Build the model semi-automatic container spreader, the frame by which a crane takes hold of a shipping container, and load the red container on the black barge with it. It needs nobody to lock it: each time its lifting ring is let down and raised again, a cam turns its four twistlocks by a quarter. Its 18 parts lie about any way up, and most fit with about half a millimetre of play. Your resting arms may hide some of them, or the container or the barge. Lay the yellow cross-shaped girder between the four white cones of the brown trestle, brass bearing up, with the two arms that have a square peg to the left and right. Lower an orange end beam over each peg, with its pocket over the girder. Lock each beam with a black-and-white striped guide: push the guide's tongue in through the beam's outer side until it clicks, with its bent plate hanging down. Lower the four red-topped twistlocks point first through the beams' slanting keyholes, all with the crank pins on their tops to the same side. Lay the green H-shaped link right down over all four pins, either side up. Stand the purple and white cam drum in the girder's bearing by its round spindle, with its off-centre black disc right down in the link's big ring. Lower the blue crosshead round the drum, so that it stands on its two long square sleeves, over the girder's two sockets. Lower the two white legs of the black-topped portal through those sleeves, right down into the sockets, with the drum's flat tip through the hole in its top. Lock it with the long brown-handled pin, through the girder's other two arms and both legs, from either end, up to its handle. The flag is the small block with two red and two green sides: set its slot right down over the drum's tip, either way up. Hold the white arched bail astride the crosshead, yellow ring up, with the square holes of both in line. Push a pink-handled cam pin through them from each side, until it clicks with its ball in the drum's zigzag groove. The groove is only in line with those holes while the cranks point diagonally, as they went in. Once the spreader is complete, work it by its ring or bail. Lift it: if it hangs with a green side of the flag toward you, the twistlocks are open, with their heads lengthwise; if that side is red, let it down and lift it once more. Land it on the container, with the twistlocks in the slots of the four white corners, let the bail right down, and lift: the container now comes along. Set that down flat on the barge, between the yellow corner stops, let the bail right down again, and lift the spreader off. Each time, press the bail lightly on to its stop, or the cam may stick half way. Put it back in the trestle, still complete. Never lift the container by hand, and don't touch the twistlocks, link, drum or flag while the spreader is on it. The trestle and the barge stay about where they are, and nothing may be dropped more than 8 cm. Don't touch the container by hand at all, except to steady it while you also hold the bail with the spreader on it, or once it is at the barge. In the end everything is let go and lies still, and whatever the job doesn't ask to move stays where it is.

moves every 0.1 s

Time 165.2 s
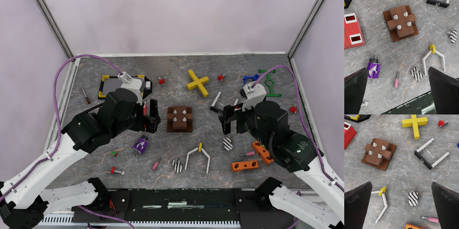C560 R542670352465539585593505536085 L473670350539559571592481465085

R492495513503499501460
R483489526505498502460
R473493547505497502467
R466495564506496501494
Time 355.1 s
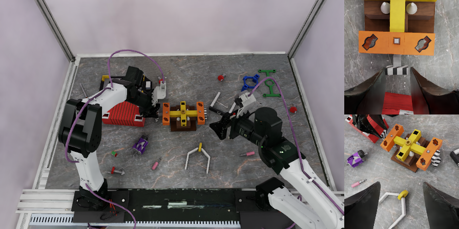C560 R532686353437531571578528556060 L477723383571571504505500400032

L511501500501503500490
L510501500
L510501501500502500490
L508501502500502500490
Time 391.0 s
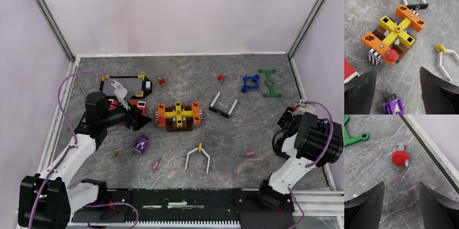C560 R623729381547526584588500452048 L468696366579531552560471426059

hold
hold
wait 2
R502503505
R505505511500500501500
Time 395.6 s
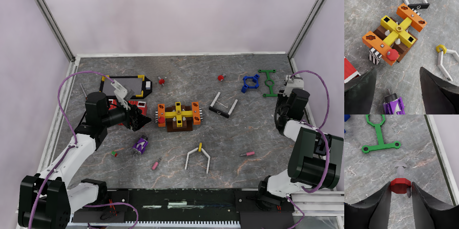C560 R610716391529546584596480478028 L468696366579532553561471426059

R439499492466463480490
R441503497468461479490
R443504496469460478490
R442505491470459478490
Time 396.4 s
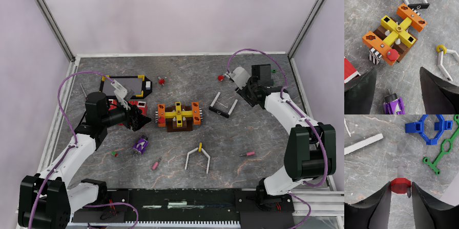C560 R573709395496578563565455561028 L468696366579532553561471426059

R447494467475455479490
R449493462475454480490
R451492458476454480490
R455490454476453480490
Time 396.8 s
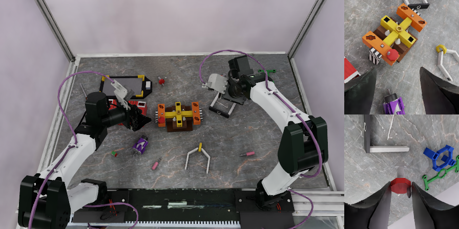C560 R556705390488589545525459588028 L468696366579532553561471426059

R458488450477453481490
R460486448477452481490
R463486446477452482490
R461492453478452482490
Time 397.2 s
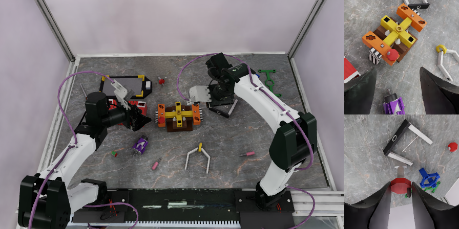C560 R540698381487596526479472594028 L468696366579532553561471426059

R458498460478452482490
R452511471481453484490
R447520478483455486490
R457523486490466492490
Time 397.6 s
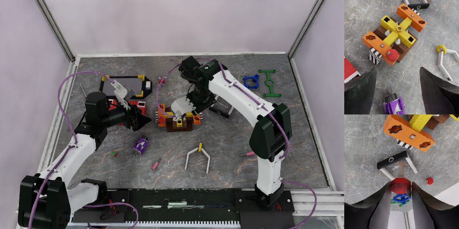C560 R524700378492599512443486581028 L468696366579532553561471426059

R465520494497476498490
R488516489498485500490
R501515484497491499490
R508514481495494498490
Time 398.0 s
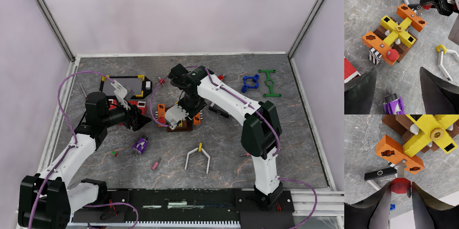C560 R515708378493599508429490570028 L468696366579532553561471426059

R507503484496495499490
R503493488499496501490
R503491489499496501490
R504491487498496501490
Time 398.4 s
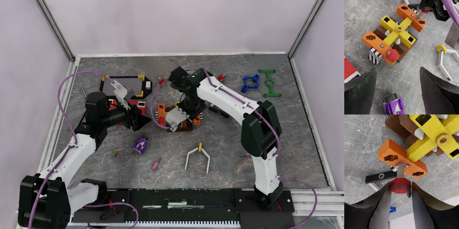C560 R516711377494600507429491570028 L468696366579532553561471426059

R505491486498496500490
R505492487498497500490
R504495490498498499490
R503500492497498499490
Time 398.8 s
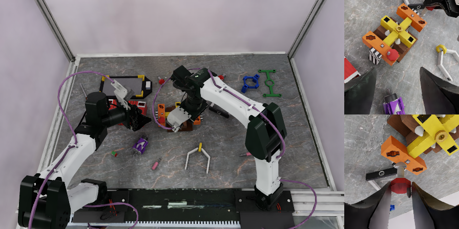C560 R516707376492599508427489567028 L468696366579532553561471426059

R502504494497499498490
R502504496
R501503498
R500503500
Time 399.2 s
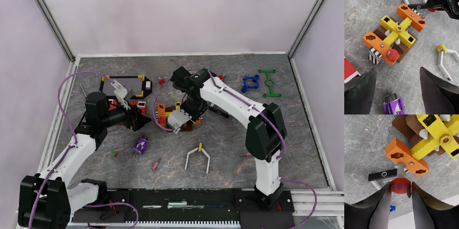C560 R517708374493600506426491567028 L468696366579532553561471426059

R500503501
R500503501
R500503501
R500503501
R500503501
R500502501
R500502501
R500502501
R500502501
R501502499
R502503496499499499490
R502505496
R500505498499500499490
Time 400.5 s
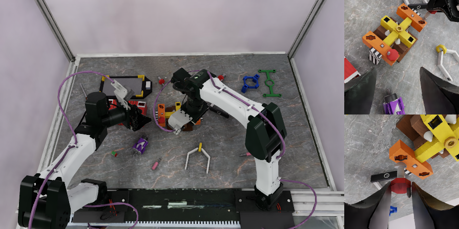C560 R518709373494600504426493567028 L468696366579532553561471426059

R499504500499500499490
R498504501
R498503501
R498500502
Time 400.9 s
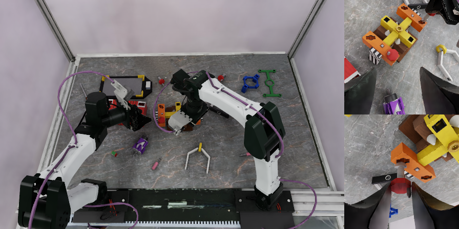C560 R518711373496600502426495567028 L468696366579532553561471426059

R498498502
R498498502
R498498502
R498498502
R498498501
R498498501
R499498501
R499498501
R499498502
R499498502
R499498501
hold
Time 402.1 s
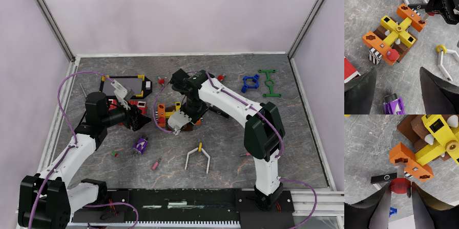C560 R517710373495600503426494567028 L468696366579532553561471426059

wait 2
R500501501
R499503501
R499506502499500499490
R499508502
R499507502
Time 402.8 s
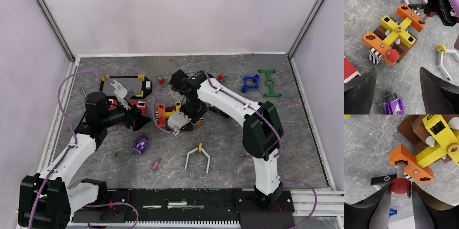C560 R517712373496600502426496567028 L468696366579532553561471426059

R499506502499500499490
R499507502499500499490
R498508502
R499508501498500498490
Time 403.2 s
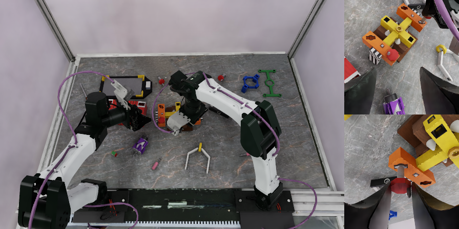C560 R517714374497600501426498567028 L468696366579532553561471426059

R499505501
R499503501
hold
hold
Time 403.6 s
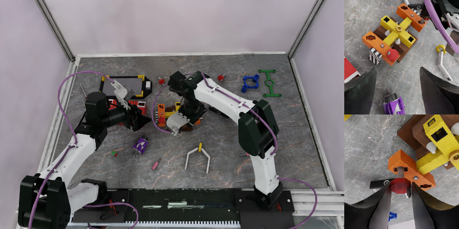C560 R517715374498600500426499567028 L468696366579532553561471426059

hold
R499503504501500501509
R498508506502501502500
R499508506
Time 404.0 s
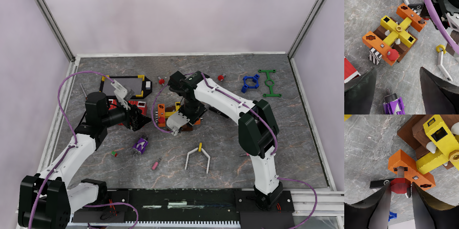C560 R517715374498600500426499567028 L468696366579532553561471426059

R500511505
R500515505
R500515505
R500515504
R500515504
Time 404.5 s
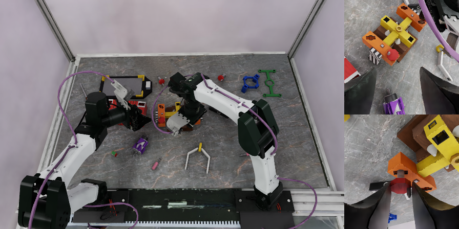C560 R517717374498600500426499567028 L468696366579532553561471426059

R500515504
R502514503500500500500
R503513501499500499500
R504513500
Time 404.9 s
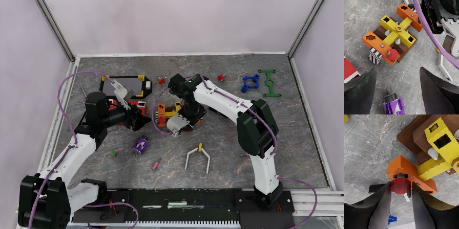C560 R517719374498600499426499567028 L468696366579532553561471426060

R504512500
R504510500
R504509500
R504509500
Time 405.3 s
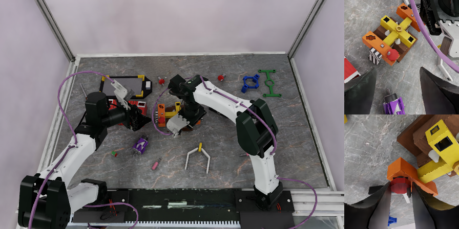C560 R517720374498600499426499567028 L468696366579532553561471426060

R503507500
R503504499
R502501499
R502501499
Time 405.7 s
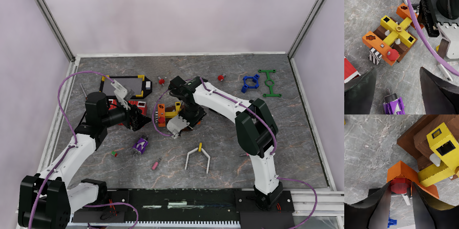C560 R517722374498600499426499567028 L468696366579532553561471426060

R502500499
R502500499
R502500499
R502500499
hold
R500500500500500500532 L497485502504499495500
R499500501500500500532 L494469505508498490500
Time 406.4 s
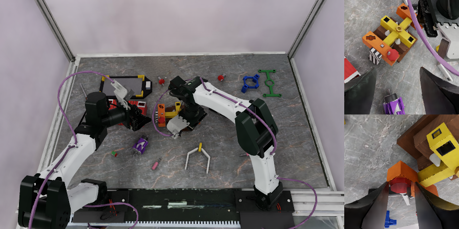C560 R517722374498600499425499567047 L467695367579531553561471426060

R499500501500500500524 L489462504510497489500
L487460500511496489500
R499494502502500501500 L492472497508498492500
R499488502503500503500 L497485496504500495500
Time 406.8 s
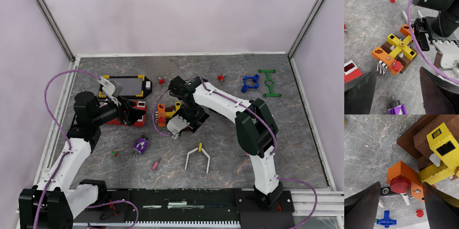C560 R517722374498600499425499567060 L464685368578519559562473427060

R497475505507502506500 L501498496500501497500
R496462508512504509500 L501503496
R500448517518514512500 L500504497
R505437525523524514500 L500504498
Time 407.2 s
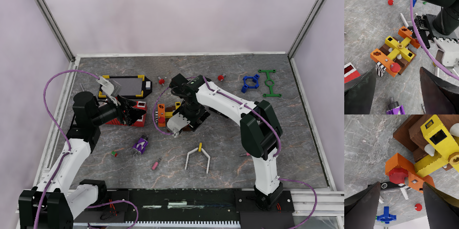C560 R517716375494600506428491569060 L464684368579517559561472426060

R510450534523536512500 L500504498
R514468539521544511500 L499503498
R514484542519549510500 L499502499
R513490543518550511500
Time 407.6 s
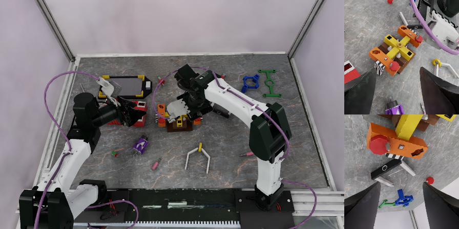C560 R522708383493597525457474587060 L464685368579517559561471426060

R511493543518551512500
R510495544519550513500
R509493544521550515500
R508491543523550516500
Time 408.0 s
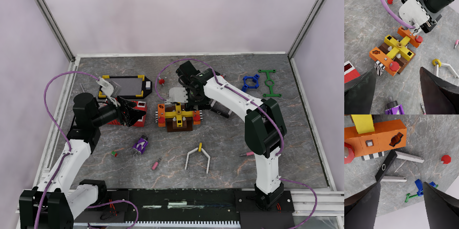C560 R527712392502593537499463593060 L464685368579517559561471426060

R508490543524549518500
R507489543525549519500
R507489543526548520500
R507489544527548521500
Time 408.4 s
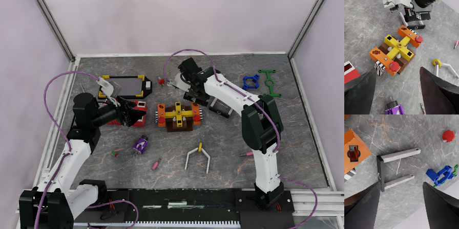C560 R531714400510587549541452577060 L464685367579517559561471426060

R507489544528547522500
R507489544529547522500
R507488545531546523500
R506487546532545524500
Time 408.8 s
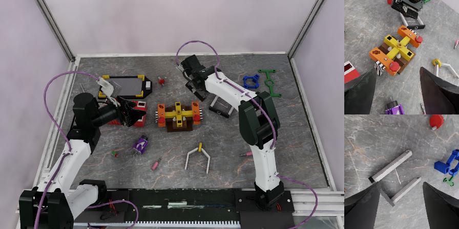C560 R535717408520579558573449545060 L464685367579517559561471426060

R507486547534544525500
R507486548535544525500
R508489549536543526500
R508493549537542526500
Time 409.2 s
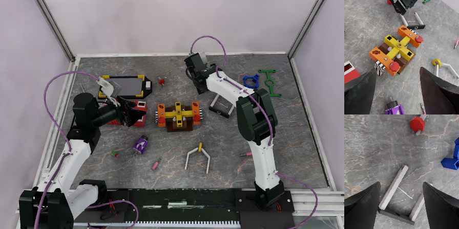C560 R538719416529571564589456508060 L464685367579517559561471426060

R510497547538541526500
R512499546539540525500
R514500541537537523500
R516502536534534521500
